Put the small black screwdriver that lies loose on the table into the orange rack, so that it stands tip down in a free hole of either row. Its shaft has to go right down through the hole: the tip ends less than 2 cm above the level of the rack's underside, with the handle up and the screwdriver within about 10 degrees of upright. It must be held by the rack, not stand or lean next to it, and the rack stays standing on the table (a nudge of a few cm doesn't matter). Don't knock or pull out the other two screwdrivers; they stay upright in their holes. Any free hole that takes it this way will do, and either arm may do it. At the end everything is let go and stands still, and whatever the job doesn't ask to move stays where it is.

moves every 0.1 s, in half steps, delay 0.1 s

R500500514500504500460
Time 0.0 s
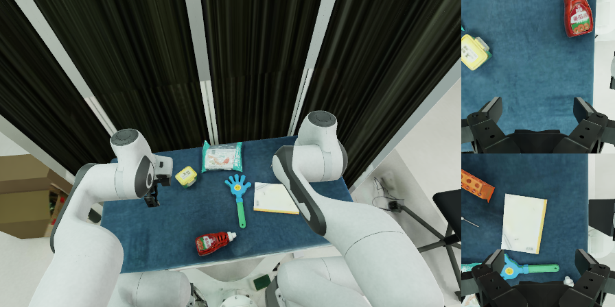C555 R552701358500600502505502400085e559619238 L427705347499600500506500400085e435620229

R502500527500508498460
R504506565499524496460
R505514600497538493476
R510530637495556491492
R510544663491566491500
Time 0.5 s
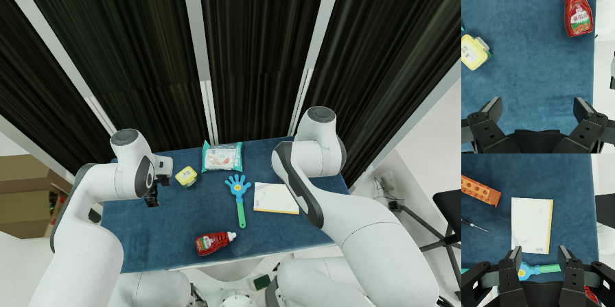C555 R553699365502600505492505400045e558617244 L427705347499600500506500400085e435620229

R513558674487576490500
R514566676486580488500
R517572672486584488500
R516574668486584488500
R515576660485586490500
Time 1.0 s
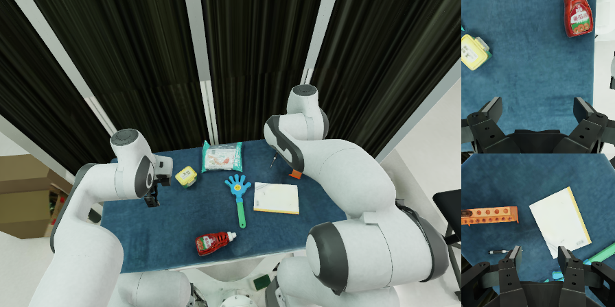C555 R555709395508600497440502420045e555612281 L427705347499600500506500400085e435620229

R514578654485588490500
R513580643483588491500
R514584640481590491500
R515590634481590493500
R515594630481590493500
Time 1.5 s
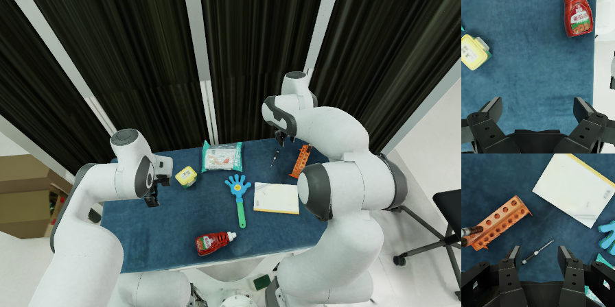C555 R556722417506599486408500460045e558621312 L427705347499600500506500400085e435620229

R510604623481592495500
R499610617482592499500
R489614600483588504500
R485616587483582504500
R485608560487564504500
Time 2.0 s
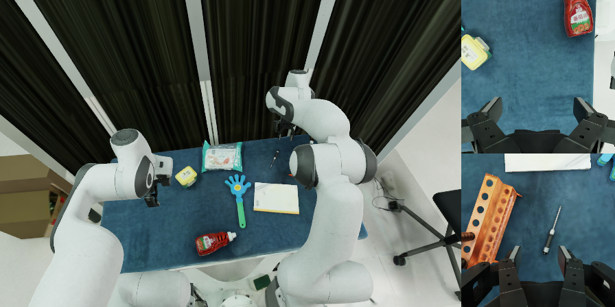C555 R559741436496597476402500518045e561640337 L427705347499600500506500400085e435620229

R484596540490550502500
R483572522492530503500
R484548512496518501500e472538522
R486524510498508500500e472520512
R489510508
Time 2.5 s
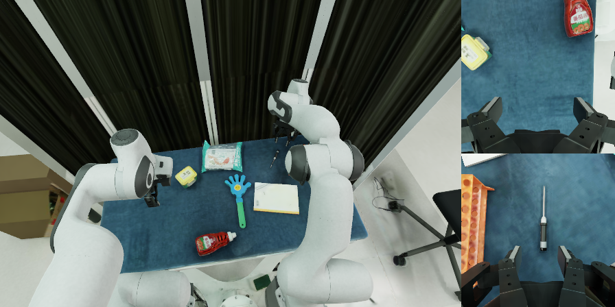C555 R558756441487595473409500542045e561653346 L427705347499600500506500400085e435620229

R489504508
R489504506
R493506505
R495508503
R495508503
R493508503
R493508503
R493508503
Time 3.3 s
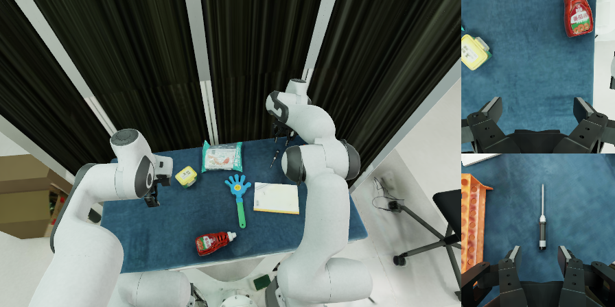C555 R557756442488596473410501543045e559654346 L427705347499600500506500400085e435620229

R495508503
R495506503
R497504504
R499502504
hold
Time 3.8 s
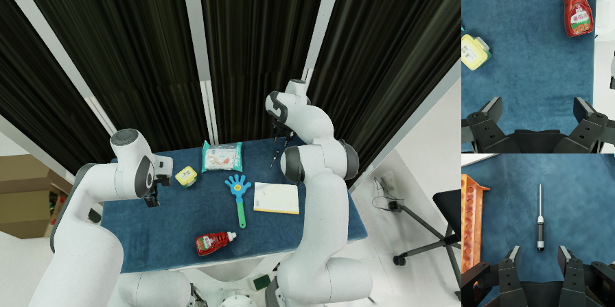C555 R556757442488596473410501543045e558654347 L427705347499600500506500400085e435620229

hold
hold
hold
hold
hold
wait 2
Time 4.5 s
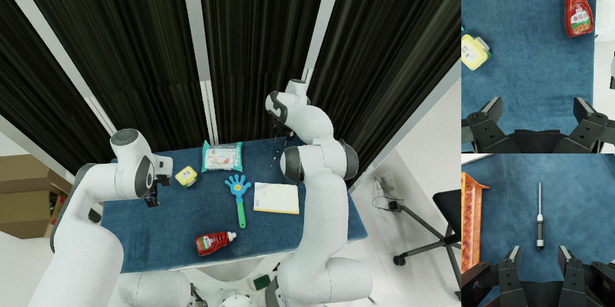C555 R556757443488596473410501544045e558655347 L427705347499600500506500400085e435620229

hold
R495512493
R492526489
R488546482
R487558478
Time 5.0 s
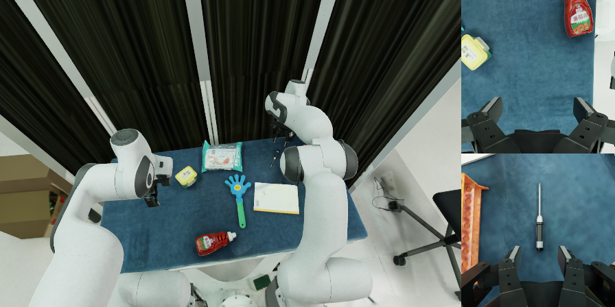C555 R556759442488595472410501543045e558656347 L427705347499600500506500400085e435620229

R489560478e476496498
R493544481e474492496
R496534483
R496528487
R496526487
